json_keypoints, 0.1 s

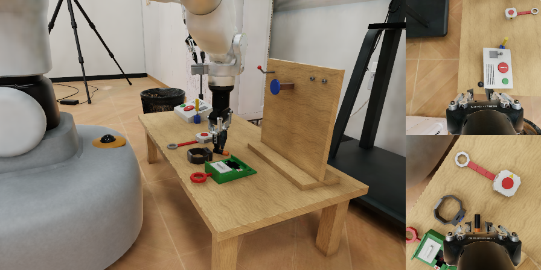R 493 -103 240, 0 1 -100, 82 57 1, 30. L 631 368 431, 11 -26 -96, -99 -5 -10, 28. Camera 162 -740 559, 37 85 -36, 92 -40 0
{"right": {"points": [493.1, -104.1, 359.9, 472.9, -117.6, 239.7, 513.7, -89.0, 240.0]}, "left": {"points": [618.2, 399.8, 546.3, 607.2, 367.1, 428.9, 655.2, 369.5, 433.6]}}

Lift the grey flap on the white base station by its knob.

{"right": {"points": [493.3, -105.3, 353.8, 485.0, -110.4, 233.8, 501.4, -98.9, 233.8]}, "left": {"points": [586.4, 387.4, 540.8, 593.1, 344.4, 426.9, 635.0, 355.2, 433.7]}}
